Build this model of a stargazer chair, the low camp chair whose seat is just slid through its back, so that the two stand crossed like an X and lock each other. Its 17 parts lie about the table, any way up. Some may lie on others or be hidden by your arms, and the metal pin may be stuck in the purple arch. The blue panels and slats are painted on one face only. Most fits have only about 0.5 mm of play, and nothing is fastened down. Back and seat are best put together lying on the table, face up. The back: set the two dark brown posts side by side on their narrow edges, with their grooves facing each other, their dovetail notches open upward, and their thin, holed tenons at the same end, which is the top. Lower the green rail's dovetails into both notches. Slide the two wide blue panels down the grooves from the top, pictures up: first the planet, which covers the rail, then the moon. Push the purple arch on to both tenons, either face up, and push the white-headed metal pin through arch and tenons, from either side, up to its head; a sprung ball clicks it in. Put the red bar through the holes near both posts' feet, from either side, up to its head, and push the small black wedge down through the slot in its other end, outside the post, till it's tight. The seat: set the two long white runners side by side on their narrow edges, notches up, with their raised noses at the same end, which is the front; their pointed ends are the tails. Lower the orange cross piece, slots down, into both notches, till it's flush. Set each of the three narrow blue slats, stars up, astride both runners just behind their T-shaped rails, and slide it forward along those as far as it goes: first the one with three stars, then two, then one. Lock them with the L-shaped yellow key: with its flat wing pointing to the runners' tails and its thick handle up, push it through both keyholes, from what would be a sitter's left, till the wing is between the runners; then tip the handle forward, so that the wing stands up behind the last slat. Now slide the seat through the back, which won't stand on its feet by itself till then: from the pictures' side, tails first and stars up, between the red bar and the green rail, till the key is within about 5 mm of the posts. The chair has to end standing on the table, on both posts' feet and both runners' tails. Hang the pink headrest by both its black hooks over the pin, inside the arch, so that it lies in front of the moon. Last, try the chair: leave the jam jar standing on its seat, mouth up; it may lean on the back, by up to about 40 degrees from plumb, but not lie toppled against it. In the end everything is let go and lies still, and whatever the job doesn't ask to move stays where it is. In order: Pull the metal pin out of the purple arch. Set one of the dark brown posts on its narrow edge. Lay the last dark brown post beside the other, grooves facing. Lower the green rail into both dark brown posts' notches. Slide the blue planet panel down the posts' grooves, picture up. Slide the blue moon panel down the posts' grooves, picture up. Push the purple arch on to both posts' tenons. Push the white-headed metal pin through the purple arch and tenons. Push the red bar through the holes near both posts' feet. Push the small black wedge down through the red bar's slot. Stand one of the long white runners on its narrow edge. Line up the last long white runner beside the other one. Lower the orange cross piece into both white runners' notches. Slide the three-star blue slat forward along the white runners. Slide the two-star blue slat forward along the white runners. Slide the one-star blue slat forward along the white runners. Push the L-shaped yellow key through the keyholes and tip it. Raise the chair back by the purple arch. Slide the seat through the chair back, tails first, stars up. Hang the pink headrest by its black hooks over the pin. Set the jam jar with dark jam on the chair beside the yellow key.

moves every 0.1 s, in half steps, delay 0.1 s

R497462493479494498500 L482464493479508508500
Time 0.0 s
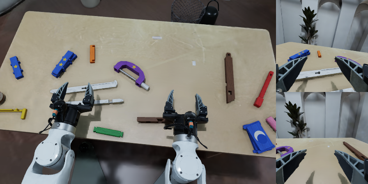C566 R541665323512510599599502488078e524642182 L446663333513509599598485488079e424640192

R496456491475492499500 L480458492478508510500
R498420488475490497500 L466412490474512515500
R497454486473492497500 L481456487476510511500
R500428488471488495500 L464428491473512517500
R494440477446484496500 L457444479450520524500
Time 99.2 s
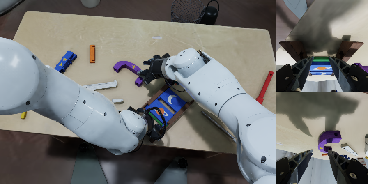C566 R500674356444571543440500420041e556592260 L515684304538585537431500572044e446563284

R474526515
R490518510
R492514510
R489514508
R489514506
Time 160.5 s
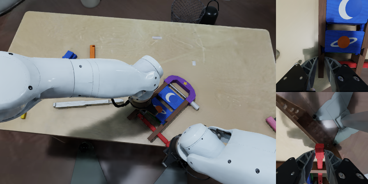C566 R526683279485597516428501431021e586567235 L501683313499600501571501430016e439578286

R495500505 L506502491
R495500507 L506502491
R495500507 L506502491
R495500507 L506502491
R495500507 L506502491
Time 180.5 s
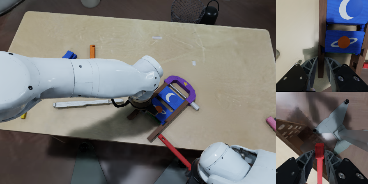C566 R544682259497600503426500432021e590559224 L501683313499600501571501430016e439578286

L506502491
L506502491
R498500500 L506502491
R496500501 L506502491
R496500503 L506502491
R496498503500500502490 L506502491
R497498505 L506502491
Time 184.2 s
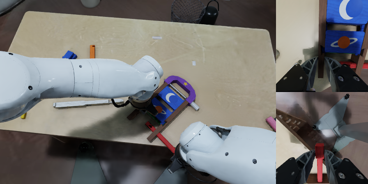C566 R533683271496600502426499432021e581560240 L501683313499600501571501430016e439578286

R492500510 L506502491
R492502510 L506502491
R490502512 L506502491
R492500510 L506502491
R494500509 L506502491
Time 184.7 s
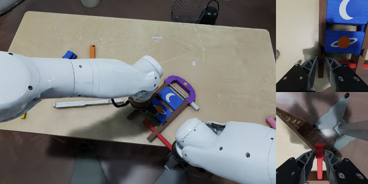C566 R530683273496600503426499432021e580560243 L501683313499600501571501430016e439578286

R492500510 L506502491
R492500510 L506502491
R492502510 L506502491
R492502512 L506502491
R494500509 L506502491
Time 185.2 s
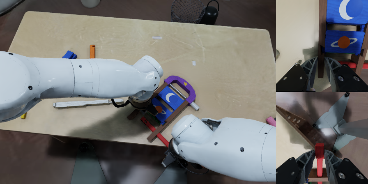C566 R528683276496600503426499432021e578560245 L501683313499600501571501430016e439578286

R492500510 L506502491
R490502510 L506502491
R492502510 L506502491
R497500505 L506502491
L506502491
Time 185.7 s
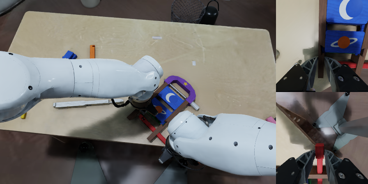C566 R526683278496600503427499432021e576561247 L501683313499600501571501430016e439578286

L506502491
L506502491
L506502491
L506502491
L506502491
L506502491
R500500502 L506502491
R498498502500498498490 L506502491
R497498505 L506502491
R497498505 L506502491
R497498505 L506502491
R495498505 L506502491
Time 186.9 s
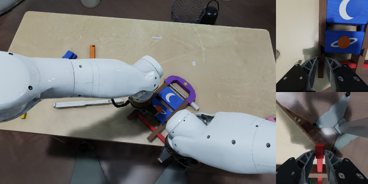C566 R526683278497600502427499432021e575560248 L501683313499600501571501430016e439578286

R495500507e488494510 L506502491
R495500505e486494513 L506502491
R497500505 L506502491
R497500505 L506502491
R495500505 L506502491
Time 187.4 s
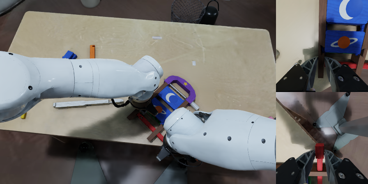C566 R525683279497600502427500432021e573560249 L501683313499600501571501430016e439578286

R495500507 L506502491
R495500507 L506502491
R495500505 L506502491
R491500508500500498490 L506502491
R488500510 L506502491
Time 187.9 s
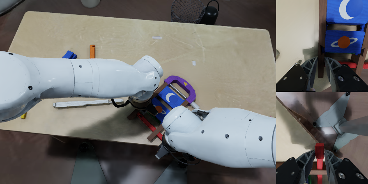C566 R524683281498600502427500432021e572560250 L501683313499600501571501430016e439578286

R490500510 L506502491
R492500510 L506502491
R490500510 L506502491
R491500508 L506502491
R491500508 L506502491
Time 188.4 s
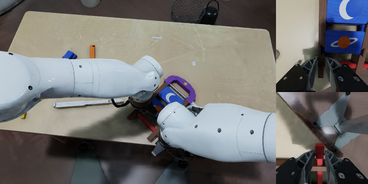C566 R522683283498600502427500432021e570560253 L501683313499600501571501430016e439578286

R490500510 L506502491
R492500510 L506502491
R492500510e484494511 L506502491
R490500510e482492514 L506502491
R494498509 L506502491
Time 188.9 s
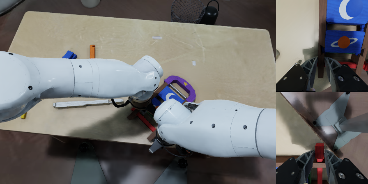C566 R520683285498600502427500432021e568560254 L501683313499600501571501430016e439578286

R495500505 L506502491
R495500505 L506502491
R493500507 L506502491
R493500507 L506502491
R495500505 L506502491
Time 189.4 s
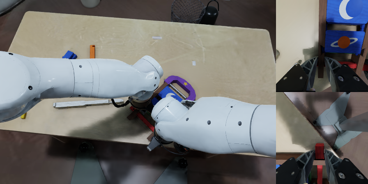C566 R518683287498600502427500432021e566560256 L501683313499600501571501430016e439578286

L506502491
L506502491
L506502491
L506502491
L506502491
L506502491
L506502491
R498498500500500500514 L506502491498500500514
R498498500500500500512 L506502491498500500512
R500500500500500500509 L507500493498502498509
R504502497 L502496502
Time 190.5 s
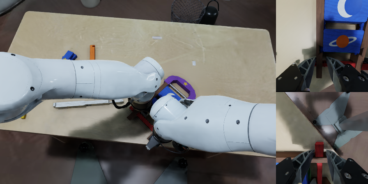C566 R517682287498600502427500432032e565559256 L501684311499600500571500429026e439578286

L502498502
hold
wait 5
R500470500 L500468500
R502440500 L500438500
R551448503502522500494 L461420509
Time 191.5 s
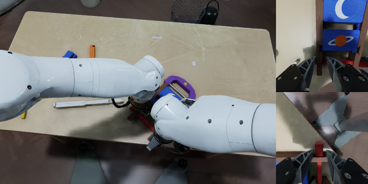C566 R519677286499600501427500432032e569557252 L502678311500600499571500429027e435574286

R599472498500544500494 L419416513
R626492490498554498500 L399414517
R626496490500554498500 L401414513e410418484
R627498492500556498500 L440450507e455440486
R627498494500556498500 L479482506
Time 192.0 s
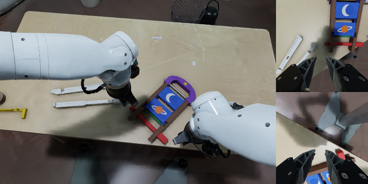C566 R548674284500600501404500472027e581554237 L482658314500600500571500429027e420559286

R629498496502554498500 L496500499
R629498494500554498500
R629498492500556500500e520502454 Le511482496
R629498494502556498500 Le515476495
R631496494500556498500 L496500503
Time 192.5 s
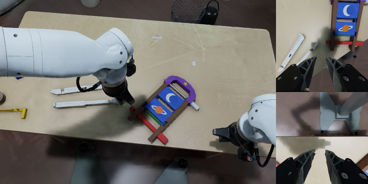C566 R580674282501600500403501522027e589556224 L482658313500600499571500429027e420555285

R631496494500554498500
R633498493499554496500
R633498491499556496500 Le517476495
R632498489500556498500 Le521472494
R632500489500554498500 L497498505
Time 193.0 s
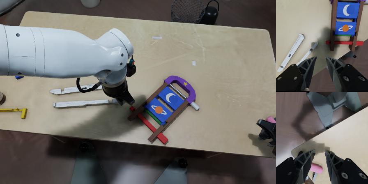C566 R613673280500600499426501567027e590560222 L482659313500600499570500429027e422552284

R632500489497554496500
R633498491497554496500
R582498495499530496500 Le515482495
R532502496499506494500 Le513482495
L497498505
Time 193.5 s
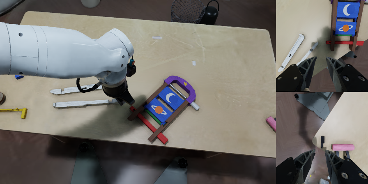C566 R637673278502600497453503588027e589567229 L482659313500600500570500429027e424550284

R499498504
R497498505
R499498504
hold
hold
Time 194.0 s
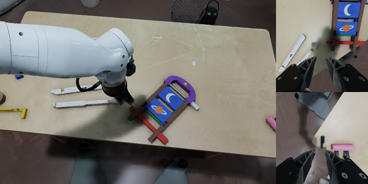C566 R637673278502600498452503588027e589567229 L482659313500600499571500429027e424550284

hold
hold
R498520502502500502500
R498536502
R499540496500500502500
R502524498
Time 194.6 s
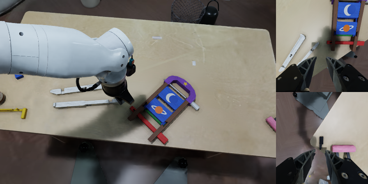C566 R636678279501600500452501588027e588570231 L482659313500600499571500429027e424549284

R502520498
R500520502502500502500
R500520500
R501512496
R500510498
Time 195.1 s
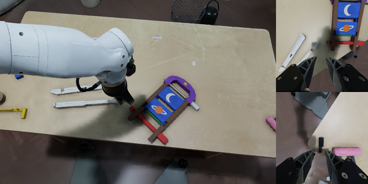C566 R636682279500600500452500588027e587574232 L482659313500600499571500429027e424549284

R500512500
R500516500
R500514500
R500508500500502500473
R500502500500502500473
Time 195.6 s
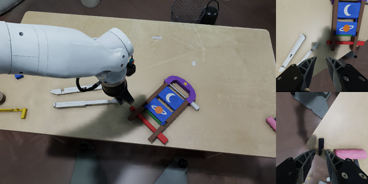C566 R636685279500600500453500588012e587576233 L482659313500600499571500429027e424549284

R500500500500500500487
R500500500500500500493
R500500500500500500493
R500500500500500500493
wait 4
R500482500 L508488500515522503507
R500466500 L516476501527546505507
R502456500 L527470493529554505500
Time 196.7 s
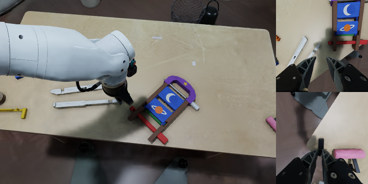C566 R636682279500600500453500588007e587574232 L483656315498599511558510419032e425547283

R500456500 L525470493529552503500e509460482
R451462519500498508493 L521472494529554505500e510454480
R401466537497496517493 L516470497532554508500
R379466549498494521493 L519472494530552507500
R381466549499496518493 L519474492527554505500
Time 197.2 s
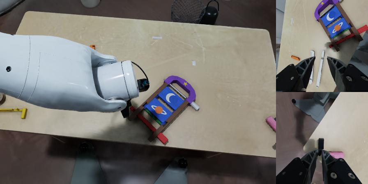C566 R620672284490599498452497587007e588565231 L489649316506592539512538408033e426538279

R383468546499496518493 L517474493529554505500e506462477
R380466545498494521493 L515474495530552507500e508462476
R382466545497494519493e490490514 L516472497530552509500
R382468545497494519493e490494514 L515474495530552507500
R377468548500496522493 L515474495530552507500
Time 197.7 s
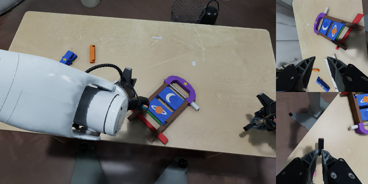C566 R589664296472596495450490586007e584560235 L495641316527579556467562429033e426531274

R380470545499496518493 L514474497530552507500
R384470542497494519493 L514474499532552506500
R382468543497494519493 L514474497532550506500e499482484
R386470542497494519493 L514474497530550507500e499484486
R384470542497494519493e478516533 L514474499529550505500
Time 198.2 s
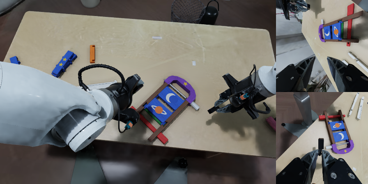C566 R561656306457590493450483585007e579558243 L501634315550565557440573469033e427525269

R384470542497496519493e476522533 L504486501519528503500
R380468545498496521493 L494500501505504503500
R382470545497496519493
R384472544497496519493
R386472542497496519493
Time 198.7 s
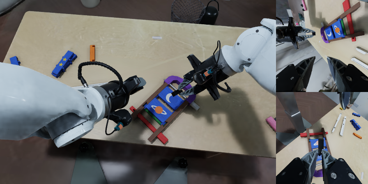C566 R527647319440579488451475583007e570562253 L502632316558560555434574487033e428523268

R386472544499496518493e454534539
R433484525500498510493e475526521
R479496508
hold
hold
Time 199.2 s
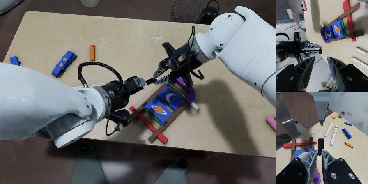C566 R512644324434574487451472583007e563566259 L502632315558560555434574487033e429524268

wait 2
L514510512500502498500
L524518522
L527520523
L517514513
L512512510498502498500
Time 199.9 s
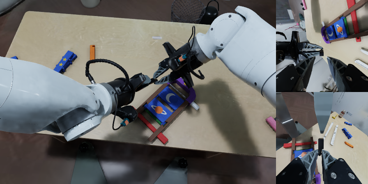C566 R512644324434574487451472583007e563567259 L506635319559560555435575488033e431527271

L512512512
L510512512
L507510507
L507510505
L509510506
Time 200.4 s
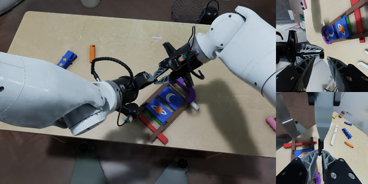C566 R512644324434574487451472583007e563567259 L508637321559560554435575488033e433529272

L510510508
L510510508
L505506505500500500467
L502504500500500500467
L502502500500500500481
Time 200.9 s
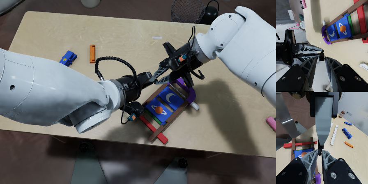C566 R512644324434574487451472583007e563567259 L510638323559560554435575488016e434531273

L502500500500500500487
L502500500500500500487
L502500500500500500487
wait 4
R498500500500500500518
R498498500500500500518
R500500500500500500512
R500500500
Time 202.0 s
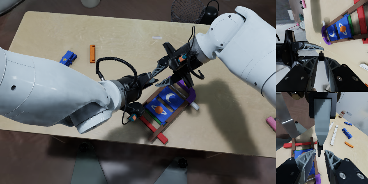C566 R512644324434574487451472583024e563566259 L510638323559560554435575488013e435531273

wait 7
R517482503
R534462506
R541452513
R539452513
R562472505502510502500 L484526493478492514490
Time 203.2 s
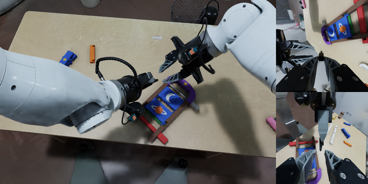C566 R520635325435574486451473583024e566565257 L510639323559560554435575488013e436531273

R587490498502518502500 L470554483459482530490
R600502489500520500500 L473550485458480534490
R595502488500520500500 L475552484456480535490
R556502494500512500500 L475554486455480533490
R516500497 L475558484455480533490e531548525
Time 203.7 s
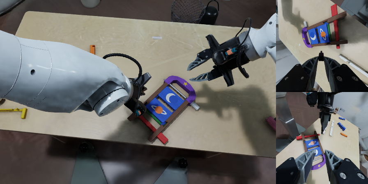C566 R541634324433574498465471589024e573564250 L500655317526592529423538449013e441533273

L472560483454480535490e534564530
L476562480453480533490
L488556490471488520490
L496552499489494508490
L497530496494498503490
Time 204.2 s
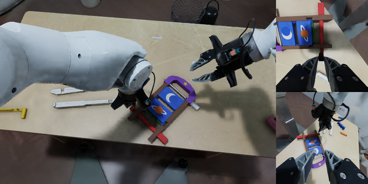C566 R540634324433574497465471589024e574564250 L494669314502600501427502432013e449546279

L500512498
hold
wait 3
L500502500
L502506500
L502508500500498500490
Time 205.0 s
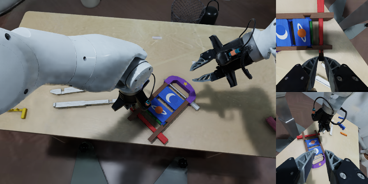C566 R540634324433574497465471589024e574564250 L494671313501600499427500432014e450549280

L500508502
L500506502
L502506500
L502506500
L500506502
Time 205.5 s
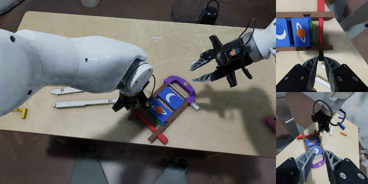C566 R540634324433574497465471589024e574564250 L494672313501600499427500432014e450551280

L500506502
L500506500
L500508500
L500510500e491510506
L500512500e491510506
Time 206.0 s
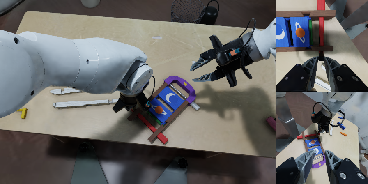C566 R540634324433574497465471589024e574564250 L494674313501600500427500432014e450552280

L502510500
L502508500
L502508500
L502510502
L500510502
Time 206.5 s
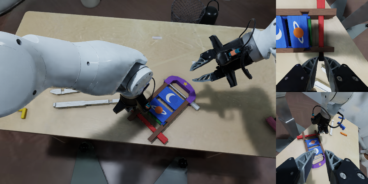C566 R540634324433574497465471589024e574564250 L494677313501600499427500431014e450554281

L500508500
L500506500
L500506502
L500506500
L500506500
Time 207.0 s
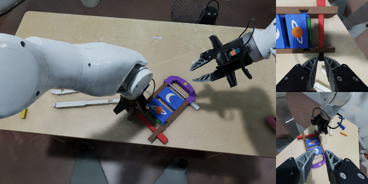C566 R540634324433574497465471589024e574564250 L494678313501600499427500431014e450555281

L500508500
L500500500
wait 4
L500500500500500500514
L500500500500500500509
L500500500500500500506
hold
hold
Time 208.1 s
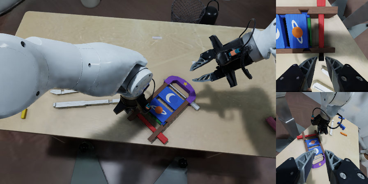C566 R540634324433574497465471589024e574564250 L494678313501600499427500431022e449554281

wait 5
L500470500
L500440500
L461454530506472497518
L416486550509444496518
L390504555510436498510
L394504552510436498500e405504516
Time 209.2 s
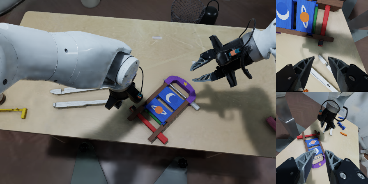C566 R540634324433574497465471589024e574564250 L481671321502600505452505412039e438549282

L394504552509436496500e401512513
L399506547509436494500
L397506548509436496500
L395506550509436496500
L438504528506464497500
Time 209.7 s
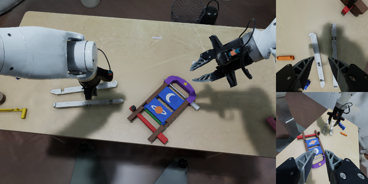C566 R540634324433574497465471589024e574564250 L454672334498599515509515402039e420551284

L481502508502490500500e475510499
Le490508500
hold
hold
hold
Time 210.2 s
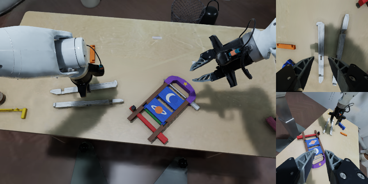C566 R540634324433574497465471589024e574564250 L451673335497599516513516402039e415554284

L501518506
L502534510
L501538508
L501524506
L499518504
L501518506
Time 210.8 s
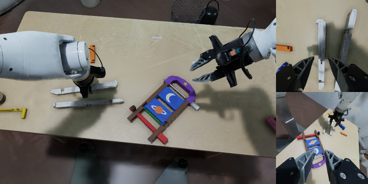C566 R540634324433574497465471589024e574564250 L451679337498599516514516402039e417558285

L501518504
L500510502
L500510502
L501512504
L499516504
